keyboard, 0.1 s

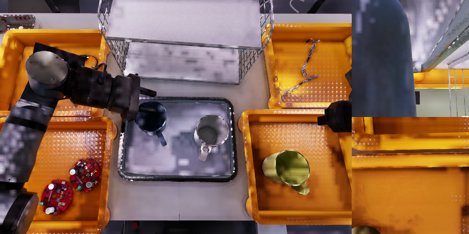R 378 446 121, -2 99 13, 100 2 -3, 45. L -63 500 191, 83 56 -1, 0 1 100, 35. Camera 602, 0 96 28, 100 0 0

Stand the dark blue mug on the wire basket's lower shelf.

L> f1 x1
